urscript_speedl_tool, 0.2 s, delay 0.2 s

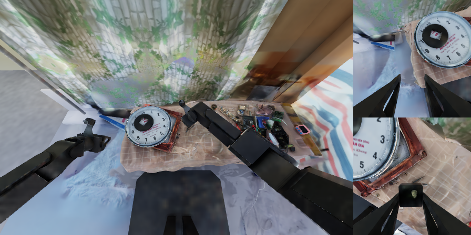R 73 580 316, -17 97 20, 76 0 64, 45. L -353 530 192, 11 83 55, 98 0 -18, 51. Base. Camera 700, 1 86 51, 100 -1 0

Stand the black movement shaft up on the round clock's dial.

speedl(in_tool([0.085, -0.123, 0.020, 0.06, 0.02, -0.13]), a=5) # right
rq_move(167) # right
speedl(in_tool([0.000, 0.000, 0.000, 0.00, 0.00, 0.00]), a=5) # left
rq_move(123) # left
set_base([0.000, 0.000, 0.00])
